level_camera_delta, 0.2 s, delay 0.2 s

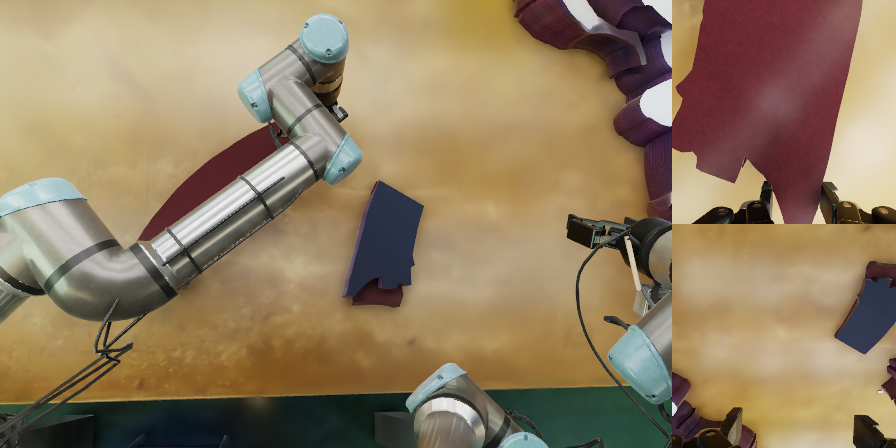R 523 818 229, -1 88 48, -100 -2 0, 87. L 137 1139 535, 9 99 8, -65 0 76, 41. Camera 1236, 15 96 25, 99 -15 0

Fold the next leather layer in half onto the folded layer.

R500500500500500500501 L465390470506500492461
